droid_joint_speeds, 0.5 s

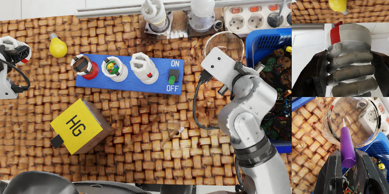R joints -35 -72 4 -17 3 64 70, 314 -267 158, 49 13 -86, 72 -61 32, 17. L joints -143 79 -125 14 39 -57 -28, 352 242 220, 56 5 -83, -5 100 3, 52. Camera 145 -202 853, 15 19 -97, 4 -98 -18

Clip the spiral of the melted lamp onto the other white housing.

[-0.14, 0.06, 0.20, 0.09, -0.05, 0.01, -0.02, 0.97, 0.00, 0.00, 0.00, 0.00, 0.00, 0.00, 0.00, 0.49]
